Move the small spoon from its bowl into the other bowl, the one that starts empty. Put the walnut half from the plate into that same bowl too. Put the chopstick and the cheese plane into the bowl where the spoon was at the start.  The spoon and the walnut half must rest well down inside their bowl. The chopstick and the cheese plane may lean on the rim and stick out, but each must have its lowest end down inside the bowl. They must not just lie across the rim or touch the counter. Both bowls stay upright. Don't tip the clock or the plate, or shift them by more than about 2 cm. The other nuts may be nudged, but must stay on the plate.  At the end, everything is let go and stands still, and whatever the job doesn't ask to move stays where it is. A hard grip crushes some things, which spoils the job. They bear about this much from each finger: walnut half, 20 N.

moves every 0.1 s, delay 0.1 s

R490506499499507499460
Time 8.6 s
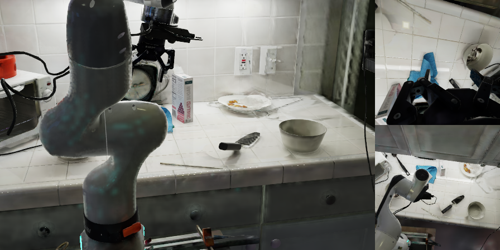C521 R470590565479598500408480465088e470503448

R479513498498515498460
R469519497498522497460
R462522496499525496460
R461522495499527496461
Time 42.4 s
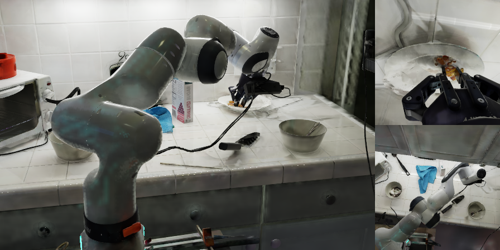C521 R552638656480587544406495467026e500563528

R500499500500500500506
hold
hold
hold
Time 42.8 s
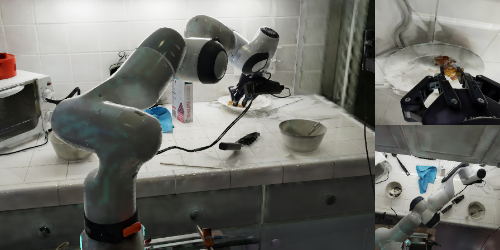C521 R552638656480588544406495467033e500563528

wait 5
R499499502
R498500503
R498500505
R497500507
R498500506
R498500505
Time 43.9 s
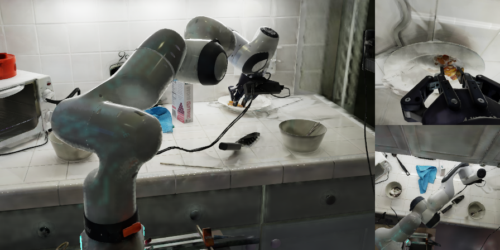C521 R552638656479587544406495467033e501564528

R499500503
R499500502
R499500501500500500494
R499500501500500500494
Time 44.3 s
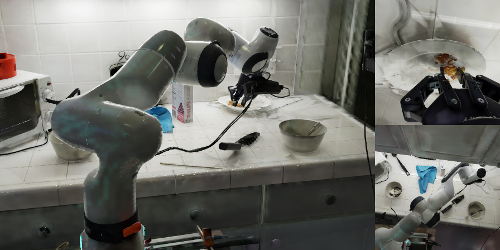C521 R552638657479587544406495467031e500565528

R499500501500500500495
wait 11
R500494500
R500488500
R501474498
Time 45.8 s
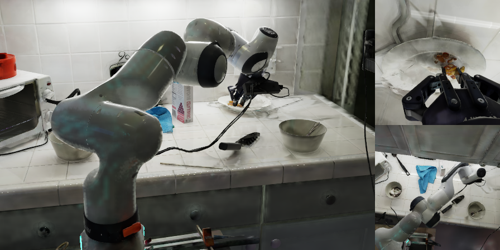C521 R551638657479587544406495467027e500565528

R502461496
R508463481497501499500
R513469466495501498500
R516477454493502498500
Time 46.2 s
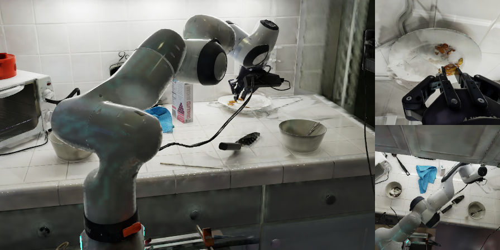C521 R553631657481588544406496467027e500563528

R516485445492502499500
R515489440492502500500
R513491438492502500500
R506492450494500500500
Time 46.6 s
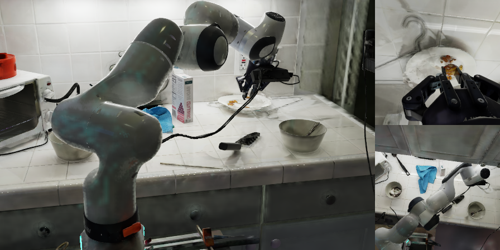C521 R560628646484591539404496471027e500554524

R504492450494500499500
R504492449494499499500
R508492444494500499500
R504492454496499499500
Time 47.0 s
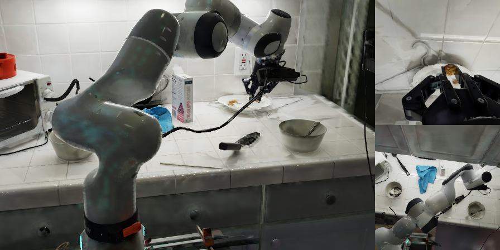C521 R564627635487593533404495474027e500546520

R505491452496499499500
R505491450495499499500
R508492445495500499500
R504492455496499500500
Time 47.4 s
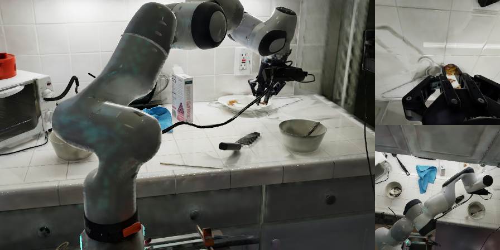C521 R569626624489595529403496476027e499540517

R504492453496499500500
R504492450496499500500
R506492445495499499500
R502492455496499500500
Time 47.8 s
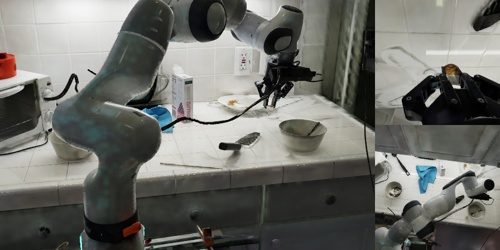C521 R574625613491597524402497478027e499535513

R502491454496499500500
R502491452496499500500
R505492447495499500500
R501493456496499500500
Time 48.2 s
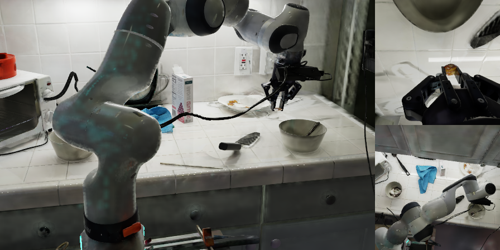C521 R578624602494598519402497480027e498531510

R502493455496499500500
R502493453496499500500
R503493450496499500500
R500493457497499501500
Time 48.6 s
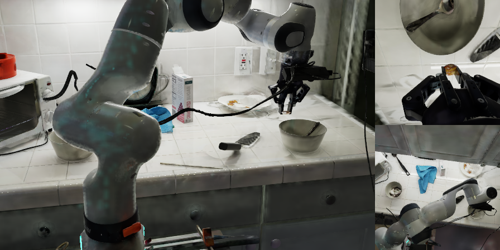C521 R583623592496599513402498483027e498528507

R499493461498498501500
R497493465498498501500
R496494468
R495495471499498501500
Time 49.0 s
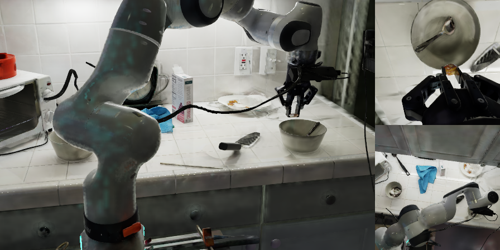C521 R587622582497600509401499484027e497526504

R494495474
R493495477499498501500
R492495479
R492496480
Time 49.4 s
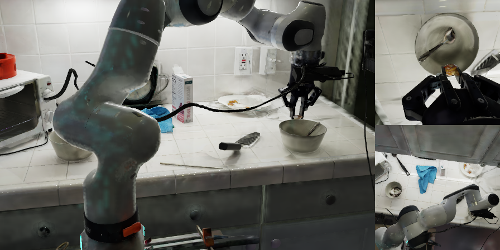C521 R589622578498600507401499485027e497525503

R492496480500498502500
R492496480
R491496483500497502500
R490496486500497501500
